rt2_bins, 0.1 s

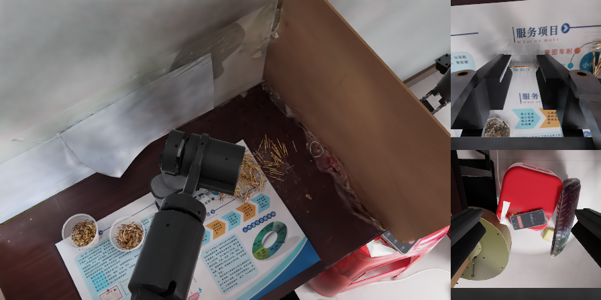R 398 -419 129, 0 1 -100, 0 -100 -1, 78. L 512 65 16, 6 1 -100, -8 -100 -2, 25. Camera 266 117 972, 29 -18 -94, -51 -86 0

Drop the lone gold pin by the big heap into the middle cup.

0 128 128 128 128 128 128 0 128 128 127 128 128 128 167
